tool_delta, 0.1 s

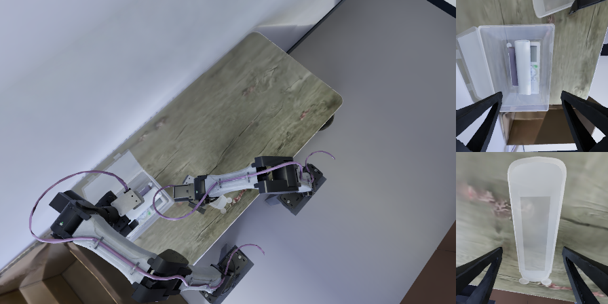R -91 964 85, -6 100 2, 49 2 87, 88. L -334 792 9, 10 99 10, 70 0 -72, 89. Camera 990, 0 96 27, 100 0 0

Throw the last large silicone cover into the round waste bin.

R500505514497500501499 L500500500500500500501
